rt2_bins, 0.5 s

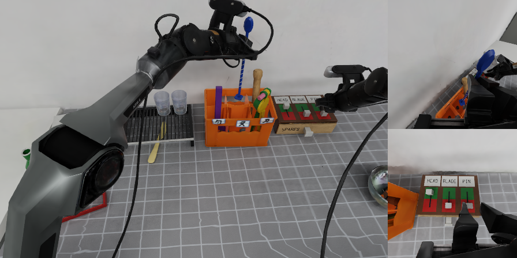R 522 -358 100, 57 0 -82, 0 -100 0, 34. L 544 -85 295, 63 -67 -38, -73 -69 1, 6. Camera 11 35 589, 66 2 -75, 0 -100 -3

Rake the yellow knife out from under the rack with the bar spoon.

0 128 128 128 128 128 128 169 130 129 82 130 132 128 255
